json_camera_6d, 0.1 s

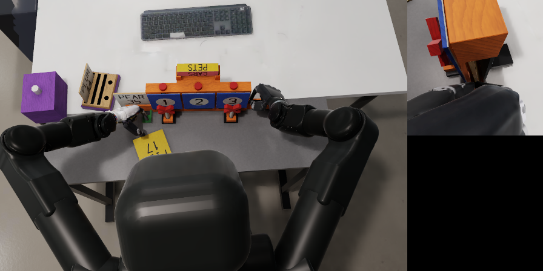R 155 -117 1164, -59 15 79, 18 -93 31, 0, tips -21 100 163, -22 127 170, -27 102 120, -46 104 116, -64 103 111. L -197 -29 1167, 48 52 71, 6 -83 56, 54, tips -6 82 167, -6 152 177, 7 100 122, 26 105 118, 44 108 116. Camera 1146, -2 -31 -95
{"right": {"position": [0.155, -0.117, 1.164], "rotation": [-0.783, -0.329, -0.528, 0.183, -0.933, 0.310], "gripper": 0.000, "thumb": [-0.021, 0.100, 0.163], "index": [-0.022, 0.127, 0.170], "middle": [-0.027, 0.102, 0.120], "ring": [-0.046, 0.104, 0.116], "little": [-0.064, 0.103, 0.111]}, "left": {"position": [-0.197, -0.029, 1.167], "rotation": [-0.874, 0.222, 0.431, 0.065, -0.828, 0.558], "gripper": 0.054, "thumb": [-0.006, 0.082, 0.167], "index": [-0.006, 0.152, 0.177], "middle": [0.007, 0.100, 0.122], "ring": [0.026, 0.105, 0.118], "little": [0.044, 0.108, 0.116]}}

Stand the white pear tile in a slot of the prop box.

{"right": {"position": [0.168, -0.103, 1.149], "rotation": [-0.804, -0.271, -0.530, 0.109, -0.942, 0.317], "gripper": 0.023, "thumb": [-0.022, 0.095, 0.165], "index": [-0.022, 0.133, 0.173], "middle": [-0.027, 0.102, 0.120], "ring": [-0.046, 0.104, 0.116], "little": [-0.064, 0.103, 0.111]}, "left": {"position": [-0.213, -0.044, 1.127], "rotation": [-0.860, 0.226, 0.458, 0.052, -0.853, 0.519], "gripper": 0.053, "thumb": [-0.006, 0.082, 0.166], "index": [-0.006, 0.151, 0.177], "middle": [0.007, 0.100, 0.122], "ring": [0.026, 0.105, 0.118], "little": [0.044, 0.108, 0.116]}}
